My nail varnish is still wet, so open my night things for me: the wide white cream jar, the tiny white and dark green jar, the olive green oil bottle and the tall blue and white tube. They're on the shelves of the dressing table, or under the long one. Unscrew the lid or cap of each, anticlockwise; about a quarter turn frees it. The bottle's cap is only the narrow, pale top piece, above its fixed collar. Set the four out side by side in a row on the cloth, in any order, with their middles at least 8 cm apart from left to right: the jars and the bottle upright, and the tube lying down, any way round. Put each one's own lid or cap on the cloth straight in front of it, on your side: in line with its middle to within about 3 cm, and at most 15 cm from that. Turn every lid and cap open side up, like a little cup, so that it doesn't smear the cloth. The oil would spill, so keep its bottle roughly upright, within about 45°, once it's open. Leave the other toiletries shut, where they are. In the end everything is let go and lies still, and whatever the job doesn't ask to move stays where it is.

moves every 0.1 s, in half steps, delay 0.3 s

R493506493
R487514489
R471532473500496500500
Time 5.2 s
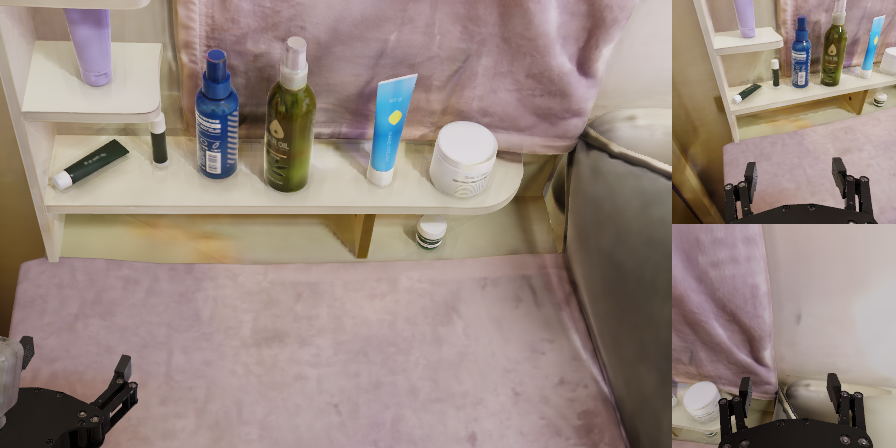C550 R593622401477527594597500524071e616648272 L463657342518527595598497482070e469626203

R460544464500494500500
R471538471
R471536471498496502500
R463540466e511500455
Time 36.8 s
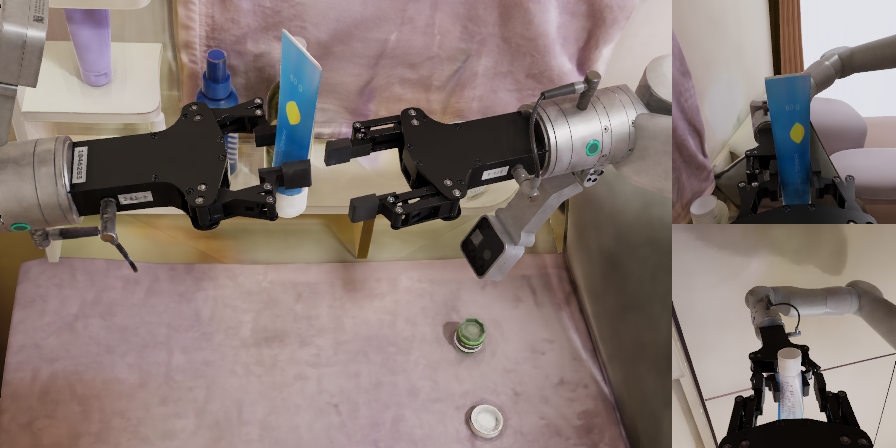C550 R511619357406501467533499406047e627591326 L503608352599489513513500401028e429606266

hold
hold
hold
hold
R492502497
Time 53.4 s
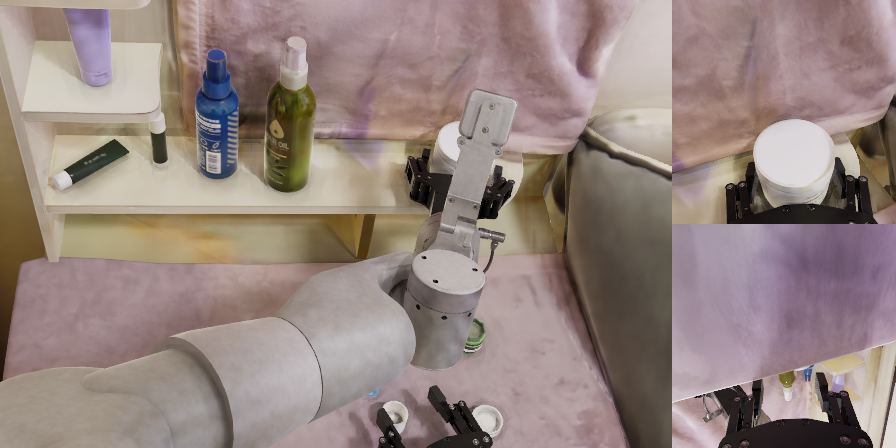C550 R534689353453509588412499453050e626630304 L548673413522533592597500477061e476622306

R552452502 L498498502500500500460
R552448504500496500500
R550448503 L498496502
R552448504502496498500 L498492500
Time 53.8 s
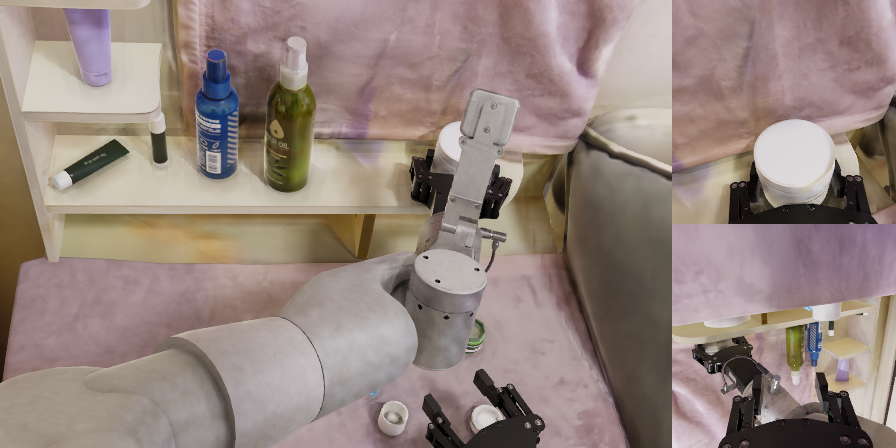C550 R544680352451510586413499451050e639622304 L548673413522533592597500477061e476622306

R548448501 L498486498
R548446503502496500500e559450474 L498482496e491504493
R530440505500494500500e551452477 L494478477e473506485
R517436512500496498500 L489478457
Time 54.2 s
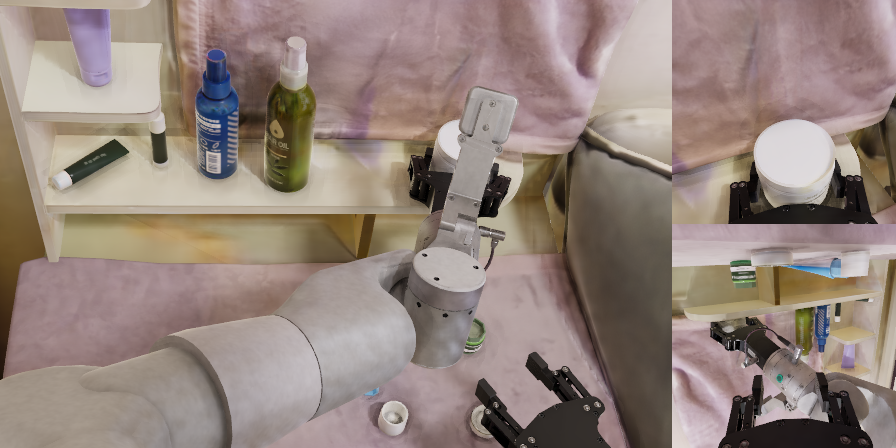C550 R554671351448511585415500448050e651613302 L548672413522534592597500477061e475622306

R488432515502494498506 L480474446500504500490
R472432517500492500506 L472468443500506500490
R468440517502492500500 L471476453
R458428520502492500505 L461464452500510500490
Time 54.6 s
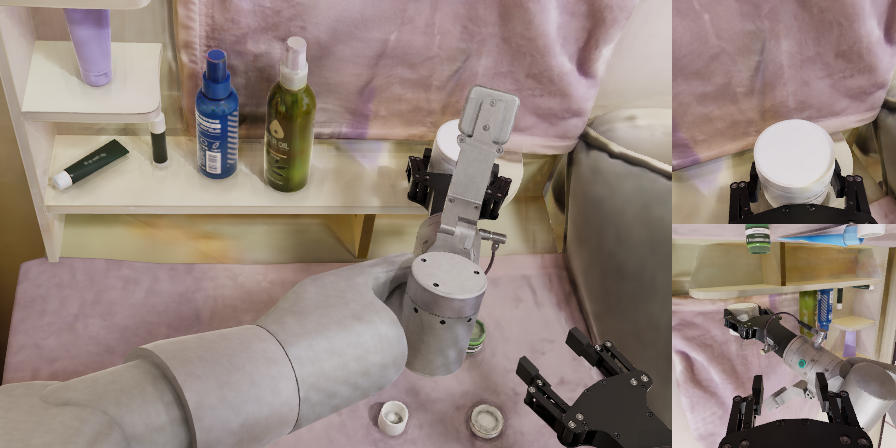C550 R557660352445513583417500445051e658604299 L546667406522533592597499477061e468621303

R442418520500490500500 L447448446500516500490
R431402523502488500507 L427436448500516502490
R429402523502486500505 L431430446500516500490e408454434
R429400523502486500507 L431428450502514500490e416452425
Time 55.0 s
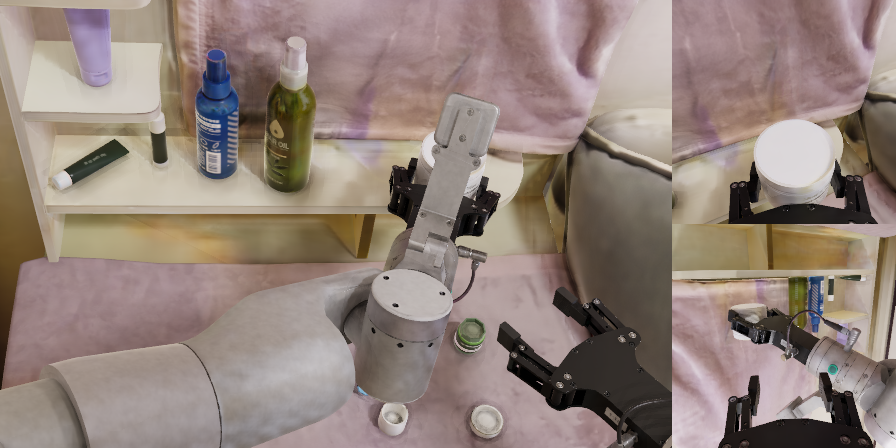C550 R549649355441516579420500440058e659598302 L537659396529534590595499470061e453616296

R431402523502488500505 L429432448502514500490
R426406516502486500506 L429434448500516500490
R420412512502486500500 L429430450502516500490
R435434507504488500500 L444444462502510500490
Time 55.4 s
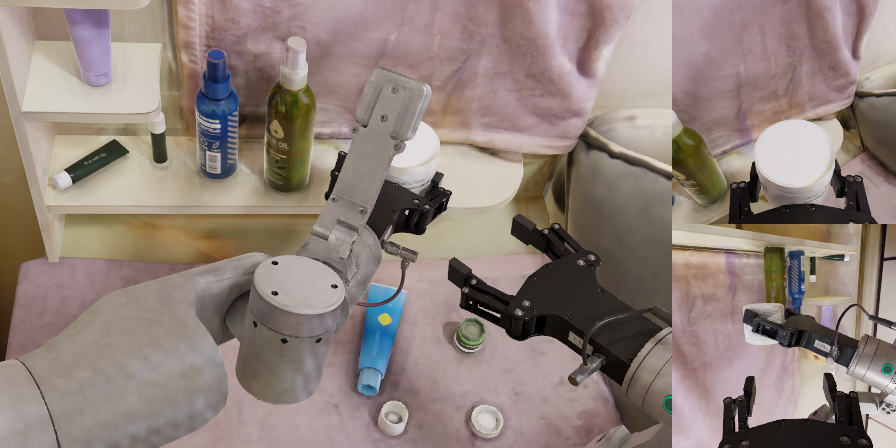C550 R537633360435519574425499434066e655592308 L524645385539534586591499459061e436605282

R455456503504492500500 L460464476502506500490
R470476503502496500500e485502512 L476474481
R474478501502496500500e487504509 L479478488500504500490
R480486500 L487482489
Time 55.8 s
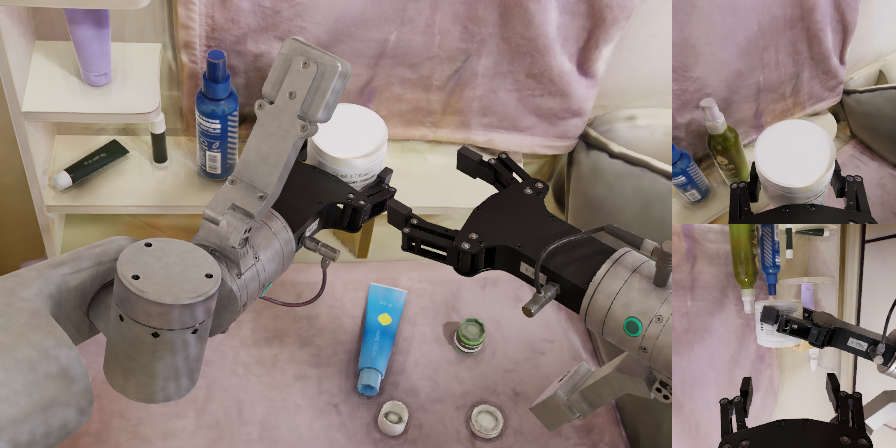C550 R525621361430520569430500429070e650588314 L513635376547533582587499451061e426594269

R484488500500496500500 L487486493
R486488501 L491488491500504500490
R488486503 L491488493
R486488501 L490490495
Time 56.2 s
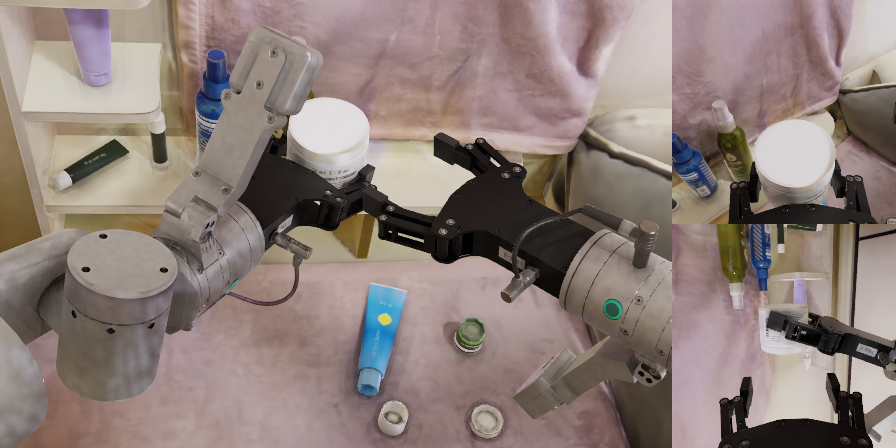C550 R521619361429520567431500427070e647589316 L510632374548533581586499449061e424591265

R486488501502498500500 L493490493
R488490501 L495492493500502500490
R494490501 L496494498
R496492502
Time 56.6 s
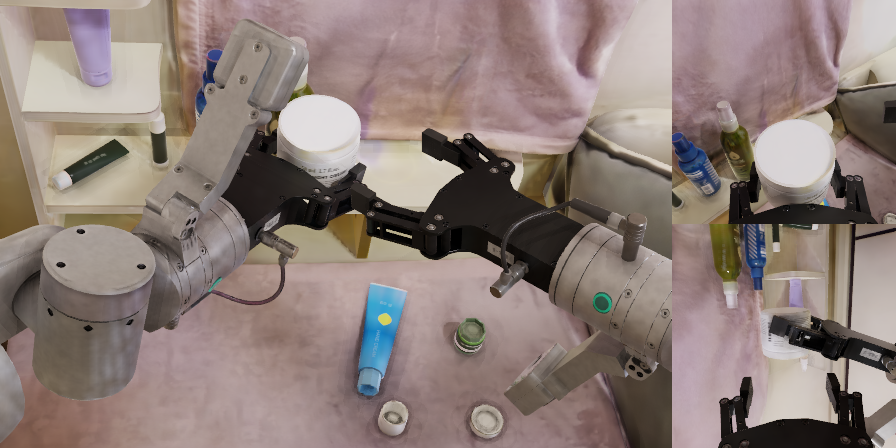C550 R519618361428521567432500427070e646588317 L508630373549534580585499448061e424589262

R498492502
R498492502
R498494502
R498496500
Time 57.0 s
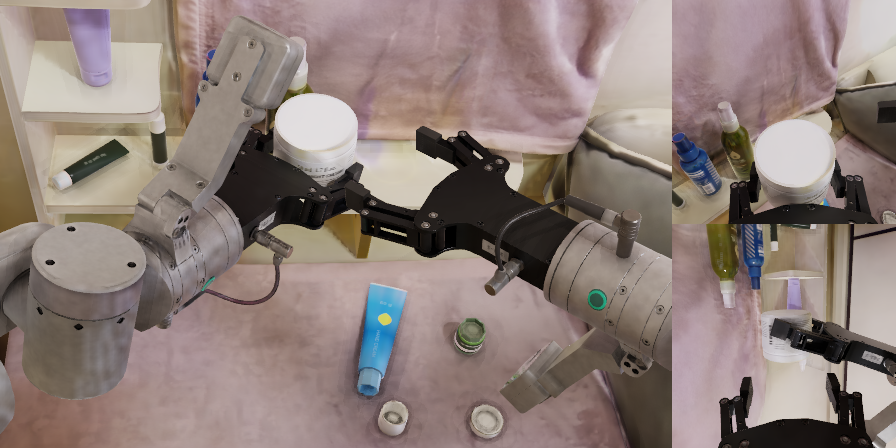C550 R518618361428521566432500426070e645588318 L507629372550534580585499447061e423588261

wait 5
R493500507
R487500513
R471502527
R460506536500500498500
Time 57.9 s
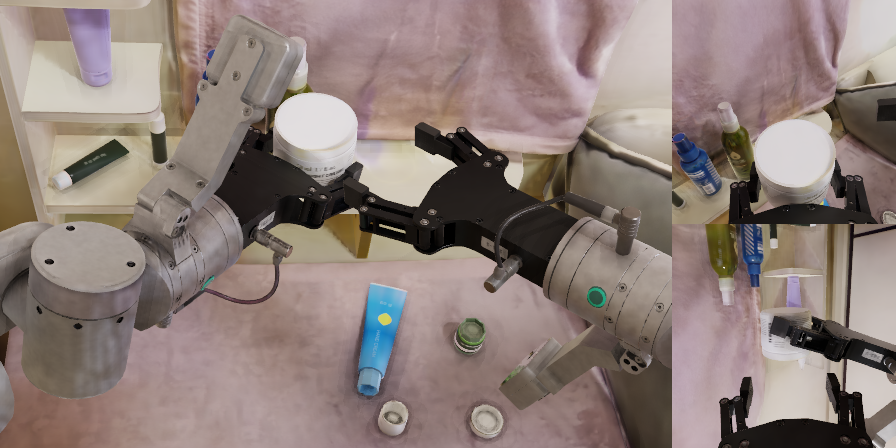C550 R517617361428520566432500426070e644588319 L507629372550534580585499447061e423588261

R456508538
R456510538
R465508530
R471508523
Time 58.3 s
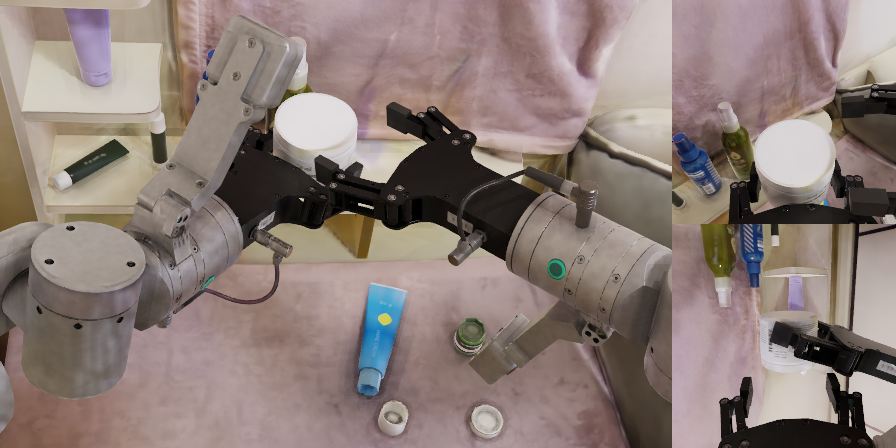C550 R512618367428520567432501427070e639589321 L507629372550534580585499447061e423588261

R482508514
R489508509
R496508504500500500460
R498506500500500500460
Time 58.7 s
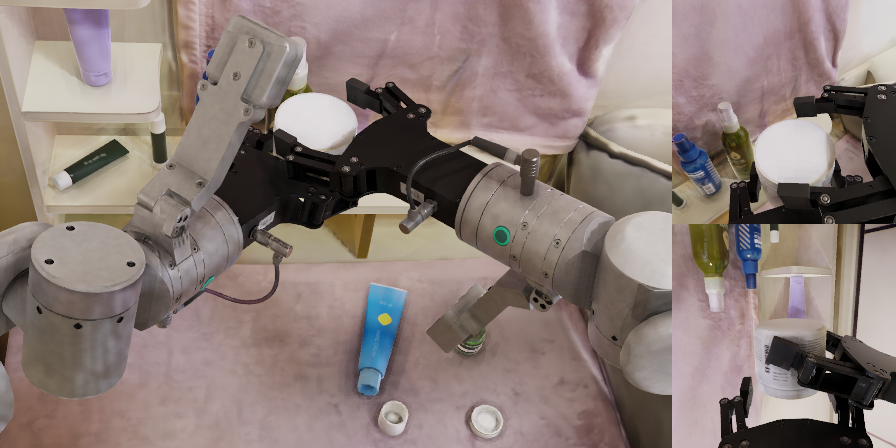C550 R505618373428520567432502426070e632589325 L507629372550534580585499447061e423588261

R500506500498500500460
R502506500498500500460
R502506500498500500460
R502506500
